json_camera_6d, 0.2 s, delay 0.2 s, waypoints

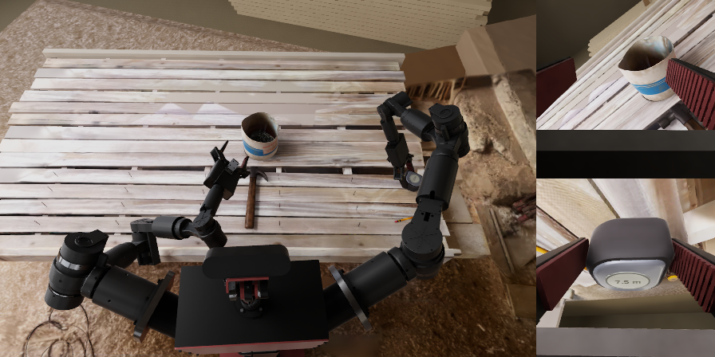R 591 4 1376, 49 68 55, 54 -73 43, 73. L -114 -103 1182, 19 -63 76, 76 58 29, 84. Camera 1360, 0 -50 -86
{"right": {"position": [0.591, 0.004, 1.376], "rotation": [-0.690, -0.085, 0.719, 0.536, -0.727, 0.429], "gripper": 0.073}, "left": {"position": [-0.114, -0.103, 1.182], "rotation": [0.621, -0.521, -0.586, 0.761, 0.581, 0.290], "gripper": 0.084}}

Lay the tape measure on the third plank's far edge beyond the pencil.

{"right": {"position": [0.591, 0.010, 1.386], "rotation": [-0.687, -0.084, 0.722, 0.538, -0.726, 0.428], "gripper": 0.032}, "left": {"position": [-0.114, -0.103, 1.184], "rotation": [0.624, -0.524, -0.580, 0.757, 0.588, 0.285], "gripper": 0.086}}
